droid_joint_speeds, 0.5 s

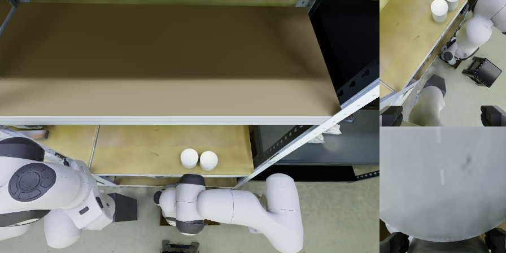R joints 7 85 -4 -98 4 162 39, 72 14 -330, 2 -34 -94, 100 -3 3, 77. L joints 8 -77 -3 -154 -2 79 25, 33 224 442, 2 -2 -100, -81 -59 0, 78. Camera -23 -48 1092, 41 0 -91, 2 -100 1

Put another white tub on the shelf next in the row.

[0.00, -0.18, 0.00, -0.20, 0.00, 0.03, 0.00, 0.16, 0.00, 0.00, 0.00, 0.00, 0.00, 0.00, 0.00, 0.00]
